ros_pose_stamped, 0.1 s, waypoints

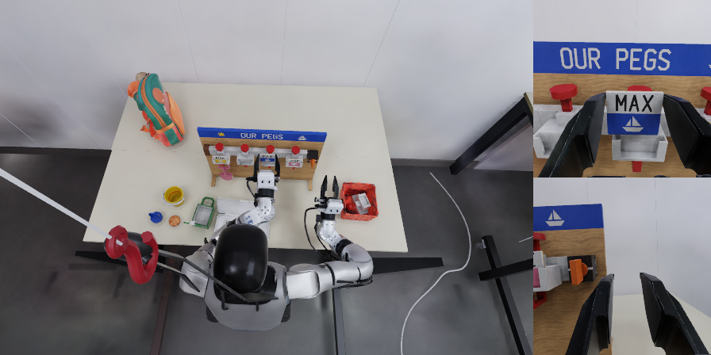R 339 -246 208, 89 -3 45, 0 -100 -6, 21. L 376 -35 268, 98 1 20, 0 -100 1, 47. Camera -107 -45 1069, 46 1 -89, 4 -100 1
right_pose: {position: {x: 0.3390, y: -0.2458, z: 0.2080}, orientation: {x: -0.526, y: 0.024, z: -0.850, w: 0.014}}
right_gripper: {position: 0.0212}
left_pose: {position: {x: 0.3763, y: -0.0345, z: 0.2679}, orientation: {x: 0.632, y: 0.005, z: 0.775, w: 0.001}}
left_gripper: {position: 0.0472}

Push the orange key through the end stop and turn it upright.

right_pose: {position: {x: 0.3391, y: -0.2458, z: 0.2081}, orientation: {x: -0.525, y: 0.022, z: -0.851, w: 0.015}}
right_gripper: {position: 0.0221}
left_pose: {position: {x: 0.3789, y: -0.0394, z: 0.2724}, orientation: {x: 0.629, y: 0.004, z: 0.778, w: 0.004}}
left_gripper: {position: 0.0021}
